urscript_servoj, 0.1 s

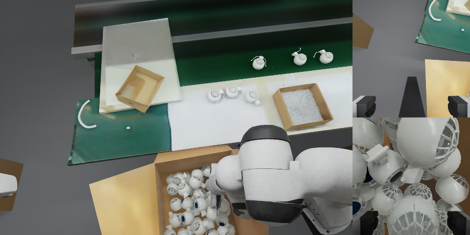R joints 66 68 -1 -133 -3 201 49, 153 -158 -89, 1 0 -100, 90 -44 0, 77. L joints 0 -39 -1 -159 0 119 45, 325 470 438, 0 1 -100, -2 -100 -1, 78. Camera 152 35 1006, 34 -13 -93, -36 -93 0
servoj([1.1456, 1.1947, -0.0225, -2.3143, -0.0523, 3.5151, 0.8497]) # right
rq_move(5) # right
servoj([-0.0055, -0.6848, -0.0126, -2.7728, 0.0014, 2.0834, 0.7829]) # left
rq_move(0) # left

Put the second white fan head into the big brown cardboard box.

servoj([1.1407, 0.9503, -0.0269, -2.5058, -0.0589, 3.4569, 0.8471]) # right
rq_move(1) # right
